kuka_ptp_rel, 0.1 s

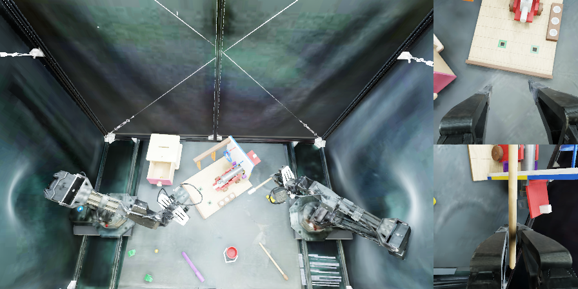R joints -41 -48 65 5 29 -81, 161 -270 164, 42 55 -72, 62 40 67, 8. L joints -16 -10 36 44 59 -87, 38 134 166, 51 -36 -78, -63 -77 -7, 44. Camera -209 9 1248, 44 -1 -90, 2 -100 2

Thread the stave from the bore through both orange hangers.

R: PTP_REL {A1 2.09, A2 0.23, A3 -0.14, A4 -3.22, A5 -0.19, A6 4.23}
R: GRIP(0.0)
L: PTP_REL {A1 0.32, A2 0.64, A3 -2.02, A4 -1.46, A5 -0.62, A6 3.50}
L: GRIP(43.7)
